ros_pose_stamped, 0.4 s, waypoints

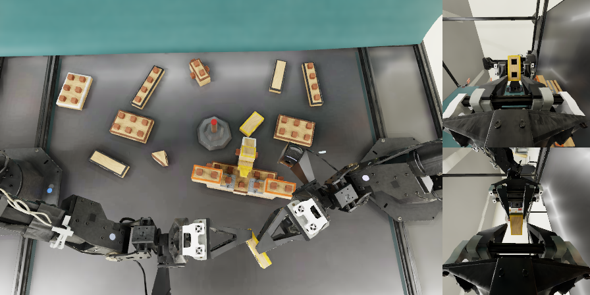R -133 -80 197, -48 88 -1, 0 -1 -100, 51. L -122 -47 199, 0 -100 -1, 0 1 -100, 30. Camera -120 -7 704, 29 -2 -96, -3 -100 1
right_pose: {position: {x: -0.1332, y: -0.0796, z: 0.1971}, orientation: {x: -0.687, y: -0.176, z: 0.177, w: 0.682}}
right_gripper: {position: 0.0506}
left_pose: {position: {x: -0.1224, y: -0.0471, z: 0.1991}, orientation: {x: 0.000, y: 0.711, z: -0.703, w: 0.001}}
left_gripper: {position: 0.0305}

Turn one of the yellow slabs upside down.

right_pose: {position: {x: -0.1388, y: -0.0769, z: 0.2016}, orientation: {x: -0.680, y: -0.180, z: 0.175, w: 0.689}}
right_gripper: {position: 0.0508}
left_pose: {position: {x: -0.1224, y: -0.0466, z: 0.1936}, orientation: {x: -0.002, y: 0.714, z: -0.700, w: 0.001}}
left_gripper: {position: 0.0000}
